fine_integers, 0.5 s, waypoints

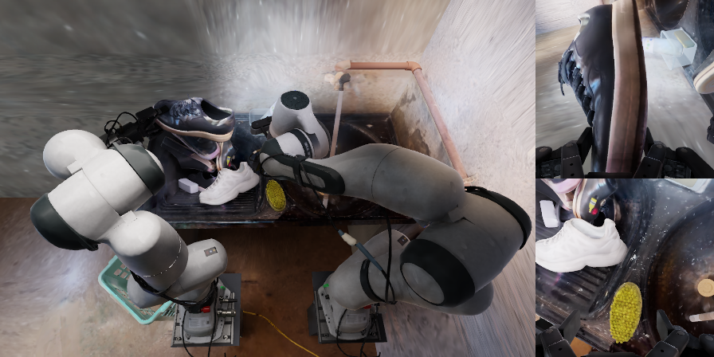R 366 -3 160, 11 15 -98, 43 -90 -9, 89. L 530 355 258, 65 -76 0, 17 14 -97, 62. Camera -184 17 1000, 51 0 -86, -2 -100 -1
36563,-270,16026,-29417,-6564,-2061,8920,52983,35507,25799,-4430,18080,-16638,6242

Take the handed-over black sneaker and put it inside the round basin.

44901,4444,29509,-24195,-11771,-4639,8920,52547,35076,26518,-4969,17405,-16361,2329
